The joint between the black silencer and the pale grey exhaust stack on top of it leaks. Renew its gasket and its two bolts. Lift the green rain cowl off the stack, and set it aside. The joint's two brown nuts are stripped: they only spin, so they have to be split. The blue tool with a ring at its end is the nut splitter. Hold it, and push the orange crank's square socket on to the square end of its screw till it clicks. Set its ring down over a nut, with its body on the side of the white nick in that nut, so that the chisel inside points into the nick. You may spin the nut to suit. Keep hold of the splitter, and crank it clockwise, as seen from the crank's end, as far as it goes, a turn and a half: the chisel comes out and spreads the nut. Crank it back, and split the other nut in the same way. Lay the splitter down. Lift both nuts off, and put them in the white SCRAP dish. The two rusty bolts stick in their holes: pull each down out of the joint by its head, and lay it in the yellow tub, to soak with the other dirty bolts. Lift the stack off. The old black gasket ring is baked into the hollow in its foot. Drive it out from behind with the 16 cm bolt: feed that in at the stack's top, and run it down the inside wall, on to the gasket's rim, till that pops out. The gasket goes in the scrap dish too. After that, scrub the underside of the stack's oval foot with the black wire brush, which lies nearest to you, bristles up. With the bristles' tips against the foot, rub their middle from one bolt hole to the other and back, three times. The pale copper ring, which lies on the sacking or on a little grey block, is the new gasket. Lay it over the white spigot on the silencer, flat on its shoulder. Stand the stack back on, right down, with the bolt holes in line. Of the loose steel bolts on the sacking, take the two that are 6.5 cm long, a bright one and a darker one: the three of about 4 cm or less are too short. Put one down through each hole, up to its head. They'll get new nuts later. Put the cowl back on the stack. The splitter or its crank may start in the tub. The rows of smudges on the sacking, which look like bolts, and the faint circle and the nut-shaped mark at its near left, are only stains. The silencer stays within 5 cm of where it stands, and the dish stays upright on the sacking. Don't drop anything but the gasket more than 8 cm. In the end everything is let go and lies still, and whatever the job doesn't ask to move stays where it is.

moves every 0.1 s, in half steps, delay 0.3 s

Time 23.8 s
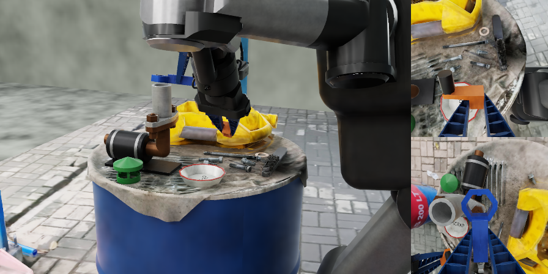C517 R484550538480597489507513599022e555489569 L513576508517577562588517455020e494501405

R488530395511512490490e451484399 L483480490542524533490
R489572417513520486490 L480480490543520536490e538544439
R497586452511520486490 L484482488544516539490e547574434
R501576474510516489490 L483480490549516541490e563608433
R502554492505512494490 L481480489551512547490e583636433
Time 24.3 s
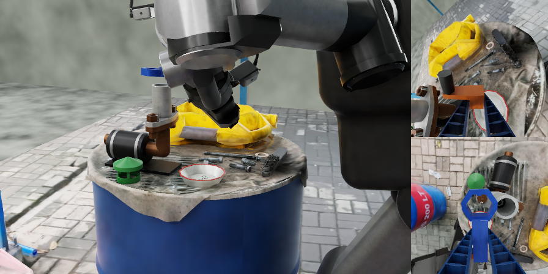C517 R481551512486599496515506599022e546484551 L509569507516553583562560450020e503507389

R503534493503508495490 L477476487556510554490e608666441
R501514498e500492487 L472474480559504557490e635680454
R500506500e503484490 L469474476560498560490e652682480
R496498505 L469478476551492551490e641650501
L475484479540490537490e616612518
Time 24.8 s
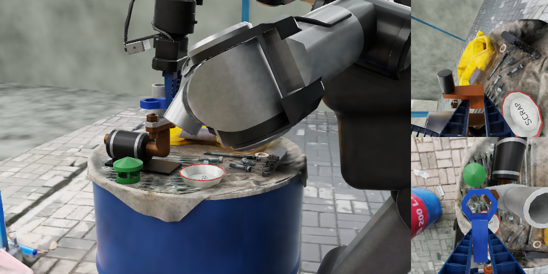C517 R482563507492600501525500597022e541489541 L508564508516526595529591470020e517531380

L486494489521492517490
L495496496511496510490
Re504488497 L499498497505498504490
Re504488497
R498498504
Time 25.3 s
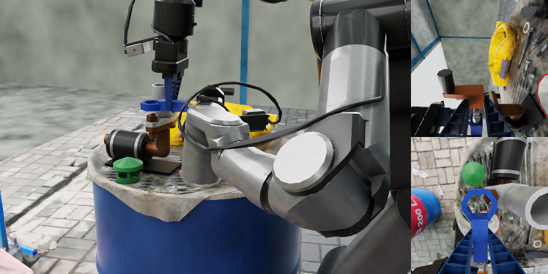C517 R482563508492600503525500597022e541487539 L504560504508501600500600499020e538555380

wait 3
L496500500
L491500500
L487500500503502499490
L487498500
L486500502
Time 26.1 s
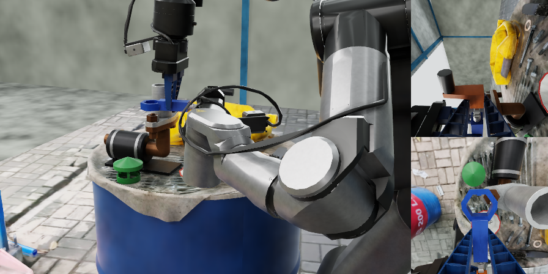C517 R482563508492600502525500597022e541486539 L503560504507500600500600500020e539557381

L488500503
L489498504
L488498506
L484498506
L482500505
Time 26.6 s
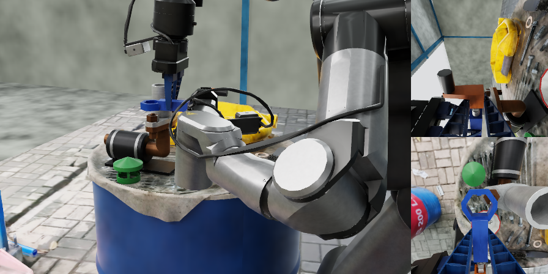C517 R482563508492600502525500597022e541486539 L500560504508499600501600501020e537558383

L482500505
L481500507
L488502503
L495502502
hold
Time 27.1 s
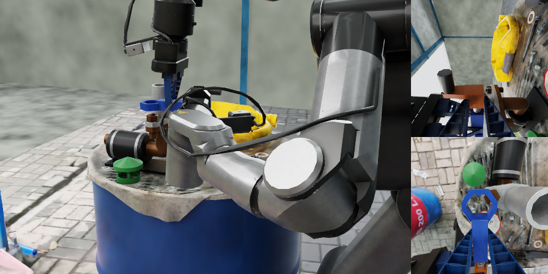C517 R482563508492600502525500597022e541486539 L496560506508499600501600501020e535558384

hold
L495500502
L491502505
L494502504
L495500502
R504500497 L494500499
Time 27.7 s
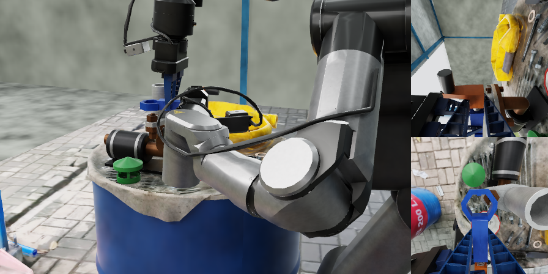C517 R481563508491600503525499597022e541486539 L496560506509499600501600501020e534558385

R504500497 L494502499
R503500495 L496502500
R502500496 L494502499
R502500496 L494502499
R502500496 L494502499
R502500496 L494502499
R502500496 L494502499
R502500496 L494502499
R504500497 L494502499
R504500497 L494502499
R503500495 L494502499
R502500496 L494502499
R502500496 L494502499
R504500497 L494502499
R504500497 L494502499
R504500495 L494502499
R503500495 L494502499
R502500496 L494502499498496499521
R502500496 L494502499498496499521
L498502499500500500516
L504500500
hold
L504498502
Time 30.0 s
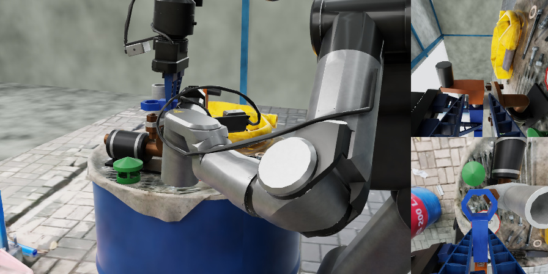C517 R482563508492600502525500597022e541486539 L494560506507499600501600501039e533558385

L504498502
R499504506 L504498491
R498508513 L502498481
R498514523499498502490 L511500463499510502500
R498518528 L521500452499522502500
R499514524 L527500466497528501500
